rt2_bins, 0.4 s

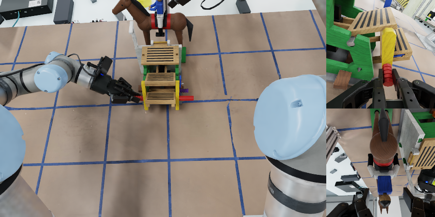R 791 -35 304, 6 69 -72, -100 9 0, 65. L 535 109 88, -24 -86 -45, -91 4 42, 20. Camera 175 -20 791, 40 4 -91, -2 -100 -5

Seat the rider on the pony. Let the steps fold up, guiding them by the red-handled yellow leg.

0 128 128 128 128 128 128 65 133 128 132 128 128 128 254
